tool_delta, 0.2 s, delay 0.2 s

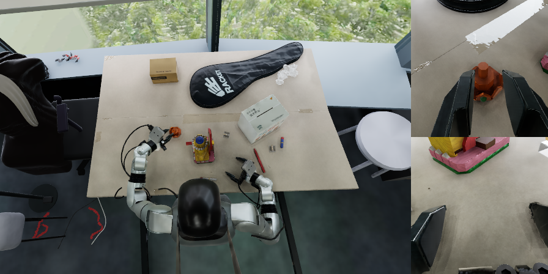R 121 1021 219, -77 33 54, 61 12 78, 82. L -170 969 363, 59 42 69, 75 3 -66, 25. Camera 1039, 0 94 33, 100 0 0

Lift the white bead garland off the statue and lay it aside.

R500500500 L516519487481500511511
